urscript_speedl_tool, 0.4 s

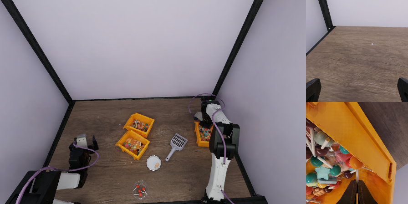R 383 820 514, 36 93 2, 62 -26 74, 1. L -383 775 395, -26 23 94, 97 5 25, 87. Camera 873, 1 75 66, 100 -1 0

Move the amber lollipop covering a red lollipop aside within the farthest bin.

speedl(in_tool([0.015, -0.053, -0.024, -0.02, 0.00, 0.01]), a=5) # right
rq_move(255) # right
speedl(in_tool([0.000, 0.000, 0.000, 0.00, 0.00, 0.00]), a=5) # left
rq_move(0) # left
